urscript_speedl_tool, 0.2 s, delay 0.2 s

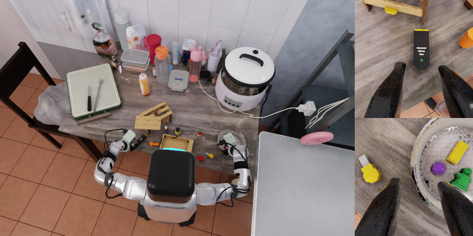R 290 1128 463, -23 86 45, 90 2 44, 41. L -218 1153 516, 48 69 54, 75 1 -67, 39. Camera 1191, 2 86 51, 100 -2 0

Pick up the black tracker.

speedl(in_tool([-0.017, -0.070, 0.011, 0.32, 0.13, -0.50]), a=5) # right
rq_move(119) # right
speedl(in_tool([0.000, 0.000, 0.000, 0.00, 0.00, 0.00]), a=5) # left
rq_move(125) # left
